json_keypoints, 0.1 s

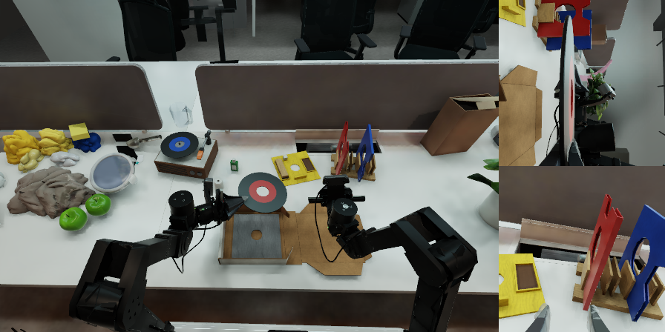R 468 -183 129, 98 -15 -10, -12 -97 23, 26. L 361 115 179, 49 -87 -10, 1 -12 99, 3. Camera -66 76 819, 66 3 -75, 2 -100 -2
{"right": {"points": [349.9, -165.9, 141.0, 470.8, -161.4, 124.1, 465.3, -205.3, 134.6]}, "left": {"points": [302.0, 218.6, 191.1, 360.7, 113.3, 189.8, 360.5, 115.9, 167.4]}}

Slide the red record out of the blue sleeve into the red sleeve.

{"right": {"points": [377.7, -187.6, 136.5, 498.3, -185.6, 117.7, 491.4, -230.2, 123.9]}, "left": {"points": [289.4, 230.3, 164.2, 349.6, 126.3, 172.2, 349.5, 126.6, 152.2]}}
